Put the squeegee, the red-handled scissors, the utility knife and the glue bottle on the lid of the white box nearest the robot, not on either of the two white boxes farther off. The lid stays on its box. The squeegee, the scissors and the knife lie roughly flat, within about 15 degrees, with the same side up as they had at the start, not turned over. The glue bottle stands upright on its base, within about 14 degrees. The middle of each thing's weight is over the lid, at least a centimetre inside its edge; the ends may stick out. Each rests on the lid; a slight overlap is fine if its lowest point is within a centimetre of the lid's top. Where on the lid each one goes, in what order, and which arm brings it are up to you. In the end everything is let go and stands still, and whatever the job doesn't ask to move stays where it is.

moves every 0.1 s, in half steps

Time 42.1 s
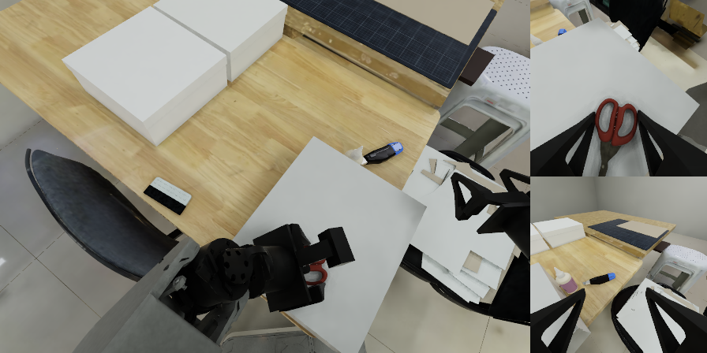C565 R604606304493535593600500508089e610595145 L532621267568572515524497403064e432583170

L501510510
L497504514
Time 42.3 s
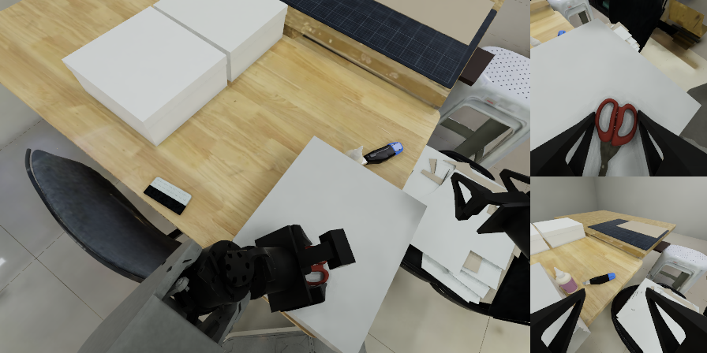C565 R604606304493535593600500508089e610595145 L533622267569571515524498403064e433583170

L495500514
L495500514
L495500514
L495500514
L495500514
L495500514
L495500512
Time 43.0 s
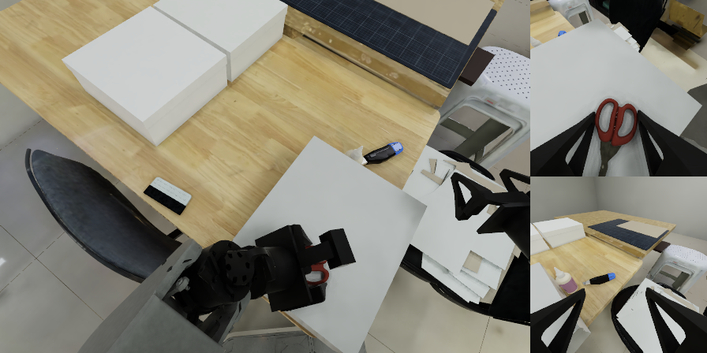C565 R604606304493535593600500508089e610595145 L533622267569571516524498403064e433583170

L493496512504498502518
L495490512504498502518
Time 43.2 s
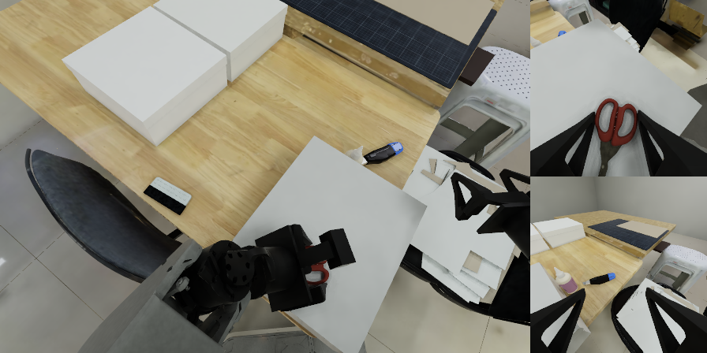C565 R604606304493535593600500508089e610595145 L533622267569571516524498403071e433583170

L489486513504498502516
L487482513
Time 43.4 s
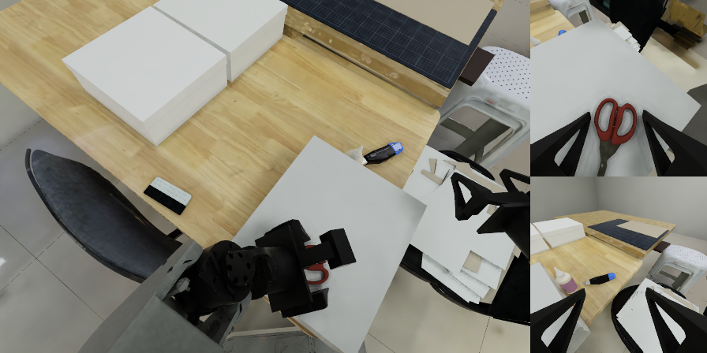C565 R604606304493535593600500508089e610595145 L533621267568571516524498403079e433583170

L469468520
L450452531
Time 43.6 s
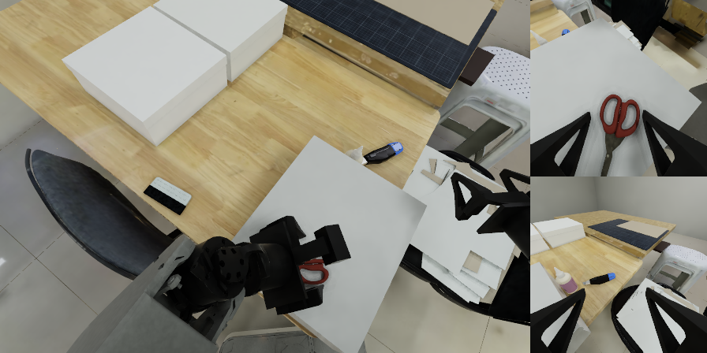C565 R604606304493535593600500508089e610595145 L529619269568572517525499403079e431582171

L421452547502508504500
L404462557501516508500
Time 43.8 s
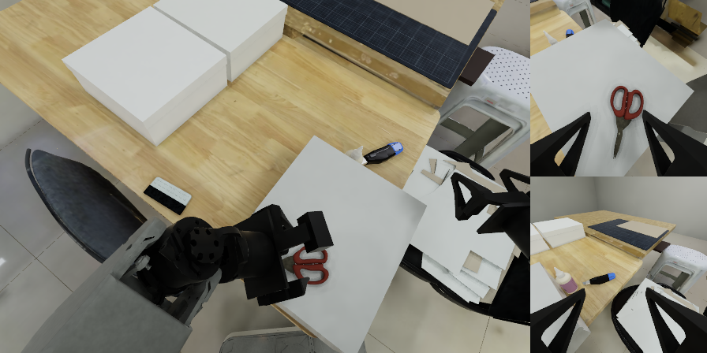C565 R604606304493535593600500508089e610595145 L522616272568572512521497402079e426578174

L397474565503520514500
L403484561505524518500
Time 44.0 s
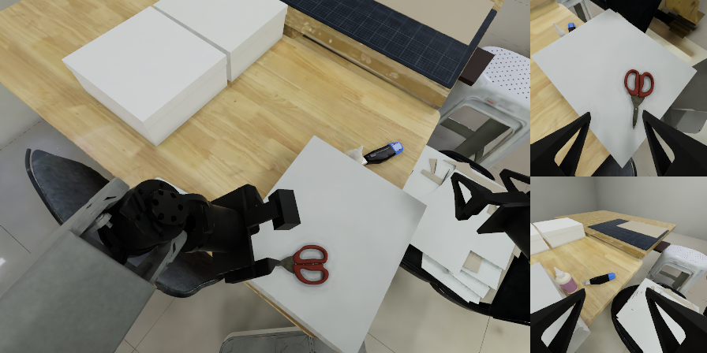C565 R604606304493535593600500508089e610595145 L514615277566575509516498401079e422575179

L414492552505528518500
L416498552505528518500
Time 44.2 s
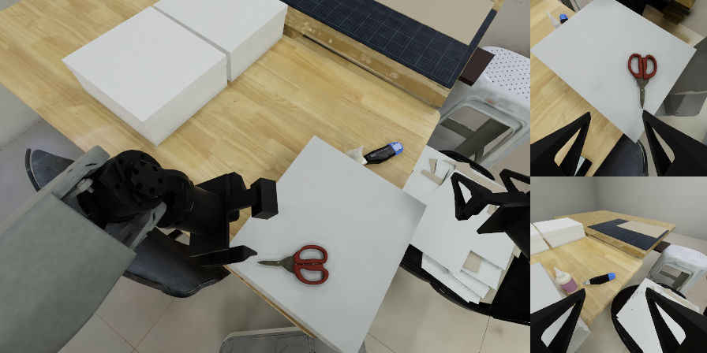C565 R604606304493535593600500508089e610595145 L504615281560580500503498400079e417570187

L412502556505530520500
L408504560507532521500
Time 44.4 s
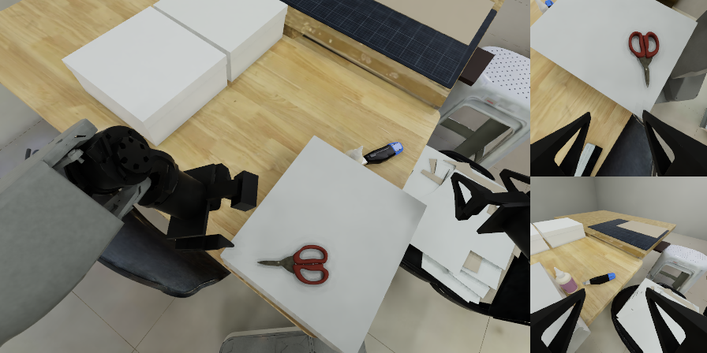C565 R604606304493535593600500508089e610595145 L496618285554584493491498400079e415567193

L401510565508536523500
L397518567510538523500
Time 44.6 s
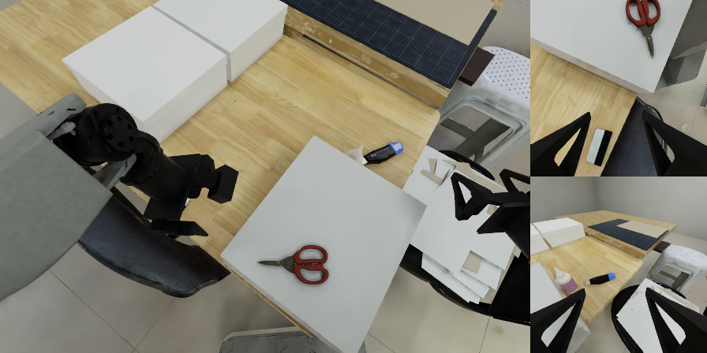C565 R604606304493535593600500508089e610595145 L486621289546588488477498403079e415565199

L395528571512540523500
L395534573512540523500
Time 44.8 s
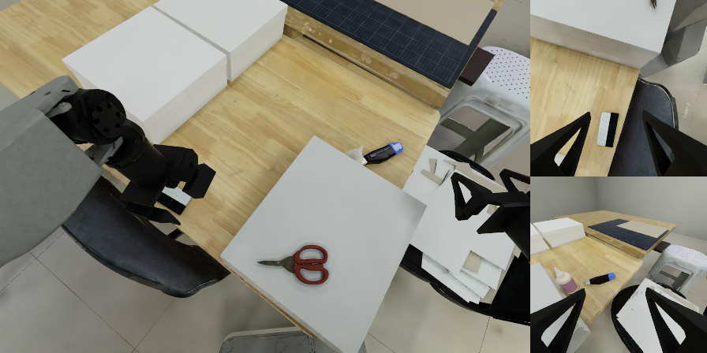C565 R604606304493535593600500508089e610595145 L474625295535592484463498407079e415564204

L405542576511530517500
L419548575509522511500e510492553
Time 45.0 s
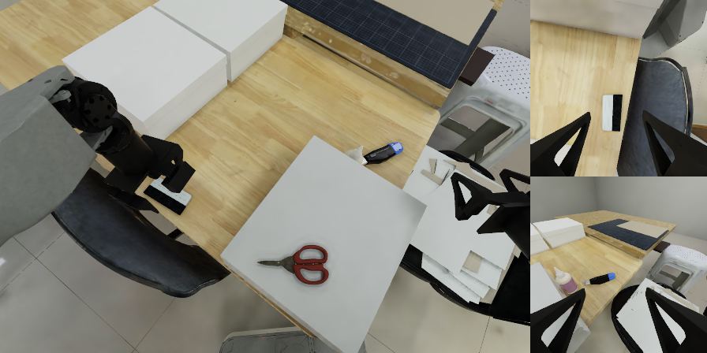C565 R604606304493535593600500508089e610595145 L465631301528594483453498411079e416563208

L440552558506512504500e511496543
L456548549506504500500
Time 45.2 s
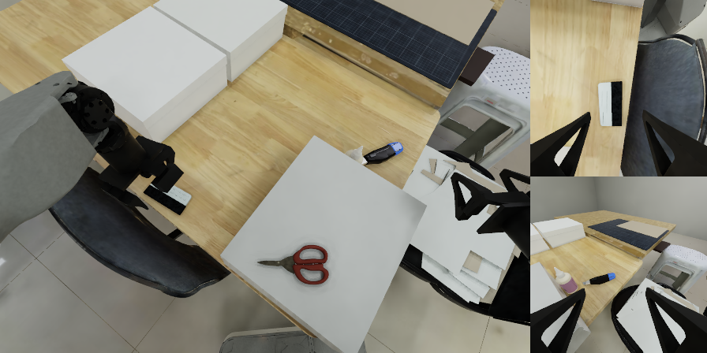C565 R604606304493535593600500508089e610595145 L459638305526595483450497413079e417563212

L479528537506498498500
L495520520
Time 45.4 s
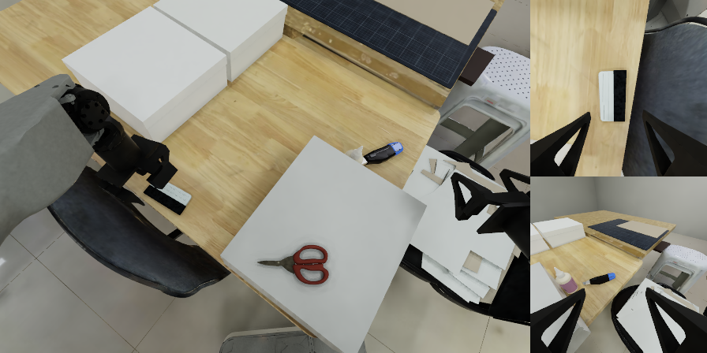C565 R604606304493535593600500508089e610595145 L456641307525595484451498413079e419564213

L505504510
L505496510
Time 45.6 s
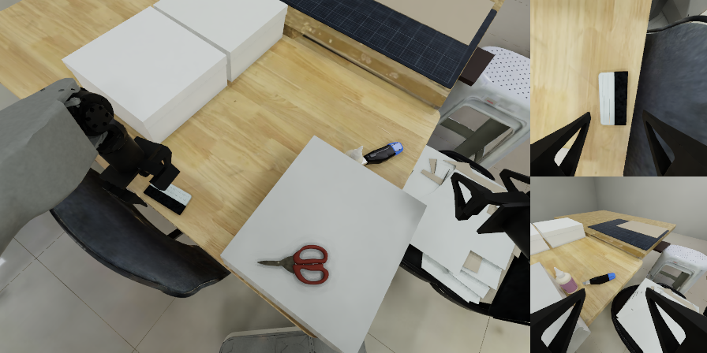C565 R604606304493535593600500508089e610595145 L457643307526595484451498413079e420565214

L501490510
L501490510
L501490510
L501490510
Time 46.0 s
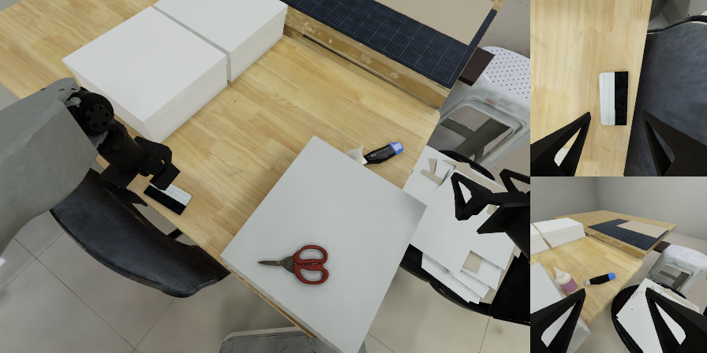C565 R604606304493535593600500508089e610595145 L457643308526595484451498413079e420565214

L501492508
L502494504
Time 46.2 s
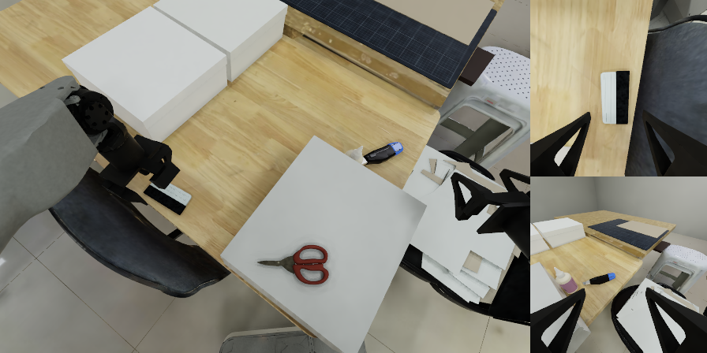C565 R604606304493535593600500508089e610595145 L457643308526595484451499413079e420565214

hold
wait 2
L508506497
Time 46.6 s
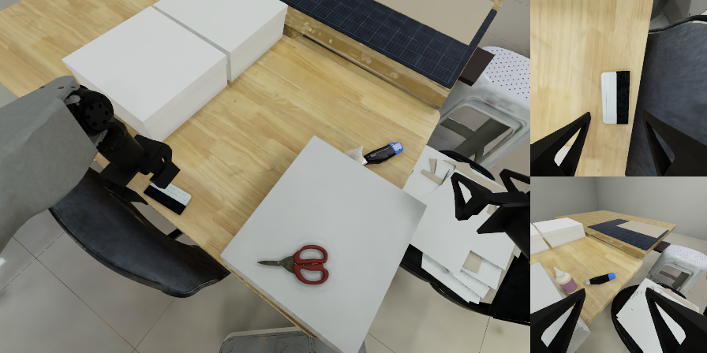C565 R604606304493535593600500508089e610595145 L457642308526595485451499413079e420565214

L517514493
L519526489
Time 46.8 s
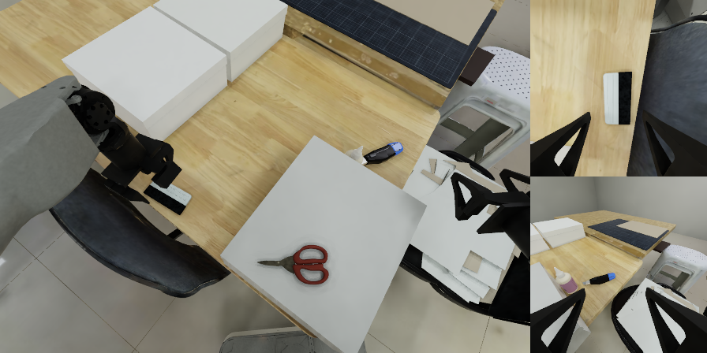C565 R604606304493535593600500508089e610595145 L458643309526595486451501413079e420565214

L523536486
L519536485
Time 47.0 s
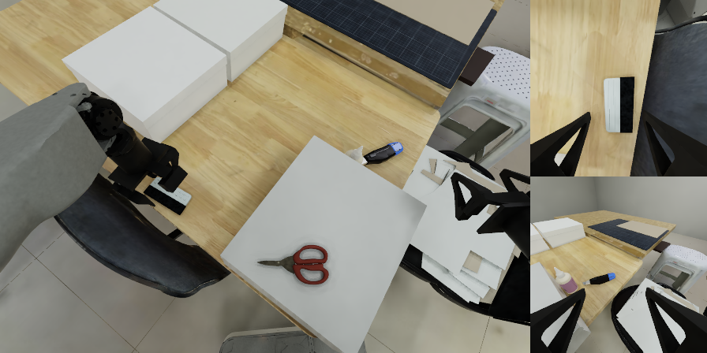C565 R604606304493535593600500508089e610595145 L461646308527595486450501413079e421567214

L511530491
L500516496498500500460
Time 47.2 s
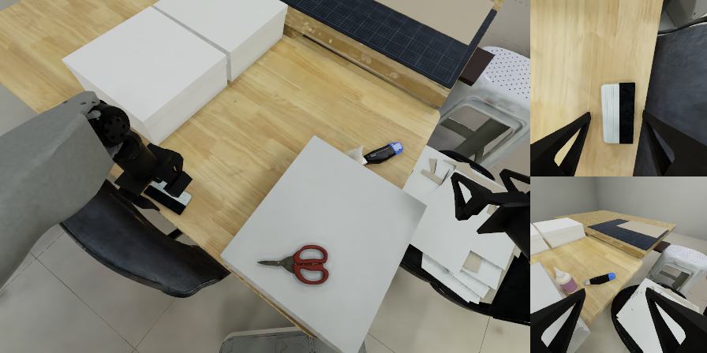C565 R604606304493535593600500508089e610595145 L462648307527595485451501413072e422568214

L498508498498500500460
L496504498498500502460
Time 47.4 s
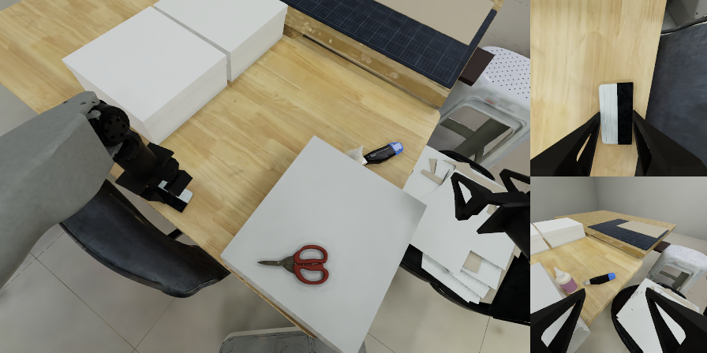C565 R604606304493535593600500508089e610595145 L462648308527595486451501413048e422568214

L496504496498500502460
L496504496498500502460
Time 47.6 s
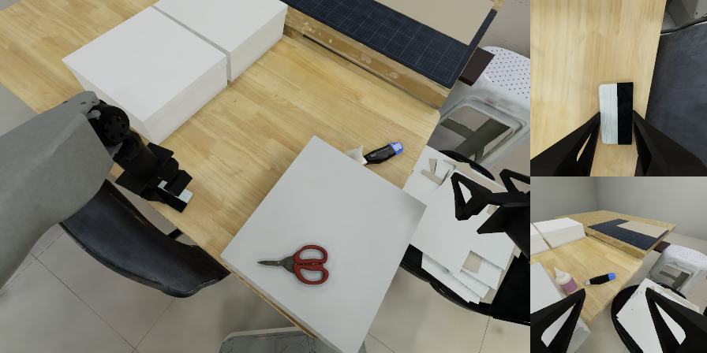C565 R604606304493535593600500508089e610595145 L462648308527595486451501413048e422568214

L496504494498500502460
L498504496
L498502498
L498502498
hold
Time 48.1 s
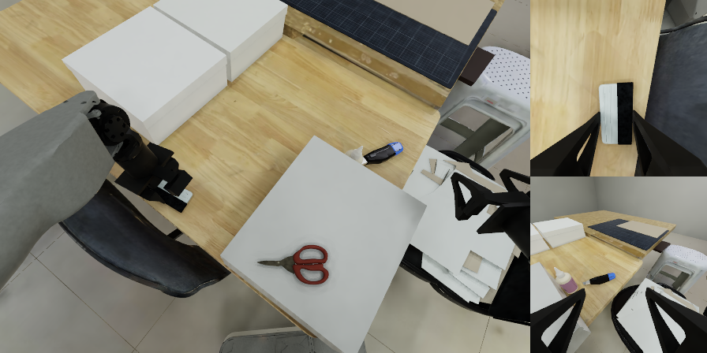C565 R604606304493535593600500508089e610595145 L462648308527595485451501413048e422568214

hold
L498502498
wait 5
L500490498
L502476498
